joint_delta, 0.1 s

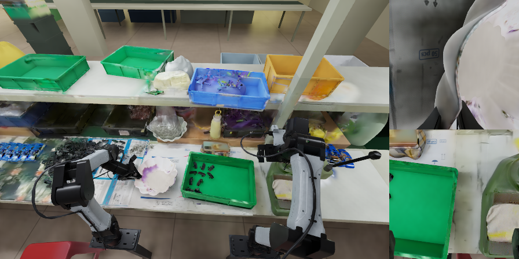R joints -13 78 99 -85 -7 -12, 276 -353 302, 46 2 -89, 2 -100 -1, 98. L joints 13 99 58 -56 37 8, 276 269 54, 4 -62 -79, 12 -78 62, 13. Camera -121 -59 880, 68 4 -74, 5 -100 0

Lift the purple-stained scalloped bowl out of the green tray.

L501506500515500500487
